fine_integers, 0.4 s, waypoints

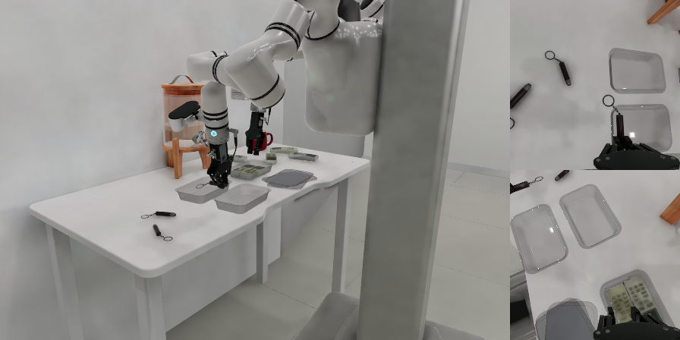R 353 -94 99, 1 20 -98, 93 -37 -6, 31. L 231 233 95, 14 -29 -95, 4 -95 30, 11. Camera -394 1014 425, 53 -80 -28, -83 -56 0
35330,-9357,9940,-24708,-16652,-1773,3130,23111,23332,9508,28326,819,1983,1116

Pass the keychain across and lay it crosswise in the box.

33439,-6412,12354,-26825,-8107,-2608,2970,26070,12433,10862,25054,-406,1251,0
